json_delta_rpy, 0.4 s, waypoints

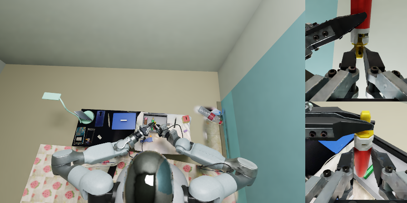R 420 -4 209, 58 62 -52, 67 -73 -13, 22. L 428 1 247, 67 -73 -13, 71 69 -13, 10. Camera 73 -12 1376, 43 3 -90, 5 -100 -1

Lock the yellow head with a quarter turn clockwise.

{"right": {"position": {"x": 0.9, "y": -1.0, "z": -0.4}, "rotation": {"roll": 1.9, "pitch": 0.0, "yaw": 11.3}, "grip": 0.00}, "left": {"position": {"x": 1.2, "y": -0.3, "z": 0.9}, "rotation": {"roll": -2.2, "pitch": -0.3, "yaw": -11.4}, "grip": 0.00}}
